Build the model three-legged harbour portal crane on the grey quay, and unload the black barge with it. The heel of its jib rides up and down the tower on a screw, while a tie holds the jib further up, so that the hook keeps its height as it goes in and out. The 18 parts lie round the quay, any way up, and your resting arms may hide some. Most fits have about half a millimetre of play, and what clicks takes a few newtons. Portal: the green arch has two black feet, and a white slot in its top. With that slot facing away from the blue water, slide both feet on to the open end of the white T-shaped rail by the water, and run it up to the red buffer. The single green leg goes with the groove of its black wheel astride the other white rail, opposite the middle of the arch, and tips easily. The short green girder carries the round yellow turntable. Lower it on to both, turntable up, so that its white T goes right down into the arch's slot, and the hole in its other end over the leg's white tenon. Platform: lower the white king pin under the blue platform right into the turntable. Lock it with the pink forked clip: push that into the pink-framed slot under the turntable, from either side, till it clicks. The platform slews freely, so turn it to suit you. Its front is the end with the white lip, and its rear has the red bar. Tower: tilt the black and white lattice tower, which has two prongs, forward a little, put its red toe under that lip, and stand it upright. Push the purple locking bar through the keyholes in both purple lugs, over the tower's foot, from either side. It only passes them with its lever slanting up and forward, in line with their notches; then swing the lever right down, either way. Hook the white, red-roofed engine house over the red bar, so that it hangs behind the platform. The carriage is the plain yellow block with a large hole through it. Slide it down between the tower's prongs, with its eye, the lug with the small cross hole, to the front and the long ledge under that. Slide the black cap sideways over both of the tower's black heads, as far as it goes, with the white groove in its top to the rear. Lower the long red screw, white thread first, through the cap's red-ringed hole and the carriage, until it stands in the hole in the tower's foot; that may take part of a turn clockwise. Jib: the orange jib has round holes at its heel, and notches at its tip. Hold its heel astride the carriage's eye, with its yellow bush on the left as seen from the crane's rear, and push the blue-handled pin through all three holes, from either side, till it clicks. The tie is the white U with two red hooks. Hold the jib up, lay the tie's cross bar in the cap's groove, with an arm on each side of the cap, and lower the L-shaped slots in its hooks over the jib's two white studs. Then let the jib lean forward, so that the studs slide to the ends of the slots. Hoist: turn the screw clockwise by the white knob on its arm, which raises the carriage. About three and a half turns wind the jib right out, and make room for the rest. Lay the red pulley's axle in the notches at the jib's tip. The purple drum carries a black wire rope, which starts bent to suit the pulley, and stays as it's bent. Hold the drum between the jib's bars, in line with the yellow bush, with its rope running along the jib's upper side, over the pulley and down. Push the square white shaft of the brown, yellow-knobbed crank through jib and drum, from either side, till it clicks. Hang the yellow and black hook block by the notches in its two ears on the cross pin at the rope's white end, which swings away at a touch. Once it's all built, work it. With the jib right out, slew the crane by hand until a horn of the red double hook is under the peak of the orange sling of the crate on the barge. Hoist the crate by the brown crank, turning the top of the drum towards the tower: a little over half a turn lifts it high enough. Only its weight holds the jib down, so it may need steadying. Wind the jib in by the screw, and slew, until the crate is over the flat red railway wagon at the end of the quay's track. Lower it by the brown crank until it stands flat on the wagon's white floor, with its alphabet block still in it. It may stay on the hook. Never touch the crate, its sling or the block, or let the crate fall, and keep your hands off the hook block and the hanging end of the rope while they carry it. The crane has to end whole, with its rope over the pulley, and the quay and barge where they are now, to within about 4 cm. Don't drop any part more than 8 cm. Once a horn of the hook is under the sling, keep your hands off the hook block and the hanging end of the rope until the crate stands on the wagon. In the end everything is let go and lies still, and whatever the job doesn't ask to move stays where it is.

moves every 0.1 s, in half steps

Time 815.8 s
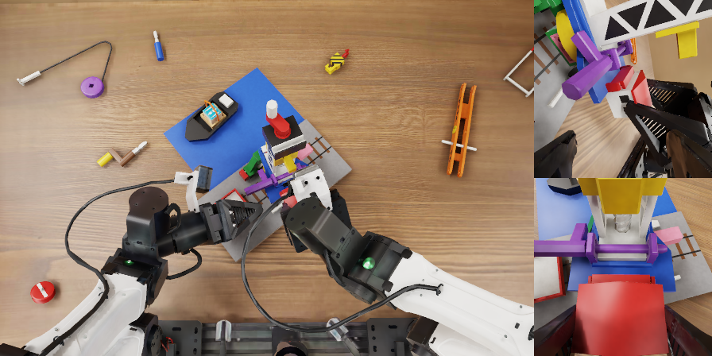C572 R511692306470572563590500543056 L490690301588531537538409487062

R500498498500500500510
R500498500500500500508
hold
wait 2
R507488486
R512478477
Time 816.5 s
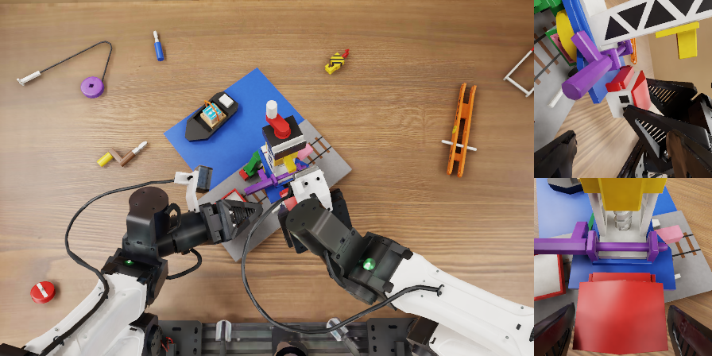C572 R512692305470572562590500544066 L490690301588531537538409487062

R525454480500506500500
R537438491500512500500
R540436527500518500494
R542442557500524500494
R551458572496526498500
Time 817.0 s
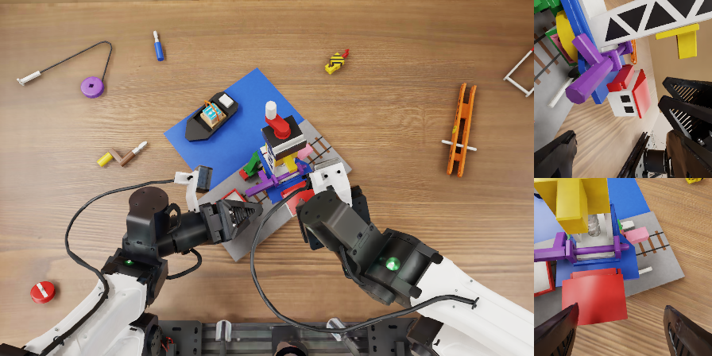C572 R520683307478574564594498534061 L490690301588531537538409487062

R537476551496516496500
R539482543492512495495
R547482545490512495495
R556478556490516495500
R537482541492510497500
